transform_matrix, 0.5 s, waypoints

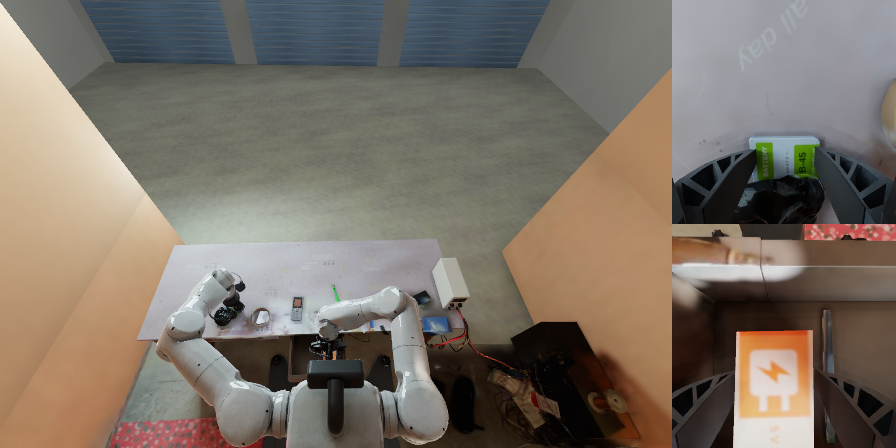R 240 22 -51, -31 0 -95, -2 100 1, 59. L 431 455 12, 0 0 -100, -62 -78 0, 55. Camera -43 8 1246, 62 -1 -78, 0 -100 1
right matrix: -0.952 -0.025 -0.306 0.240 -0.025 1.000 -0.002 0.022 0.306 0.005 -0.952 -0.051; gripper: 0.059
left matrix: 0.785 -0.620 0.001 0.431 -0.620 -0.785 0.000 0.455 0.001 -0.001 -1.000 0.012; gripper: 0.055

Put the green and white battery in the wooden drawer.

right matrix: -0.951 -0.021 -0.308 0.239 -0.021 1.000 -0.002 0.021 0.308 0.005 -0.951 -0.021
left matrix: 0.785 -0.620 0.001 0.439 -0.620 -0.785 0.000 0.447 0.001 -0.001 -1.000 0.019; gripper: 0.014
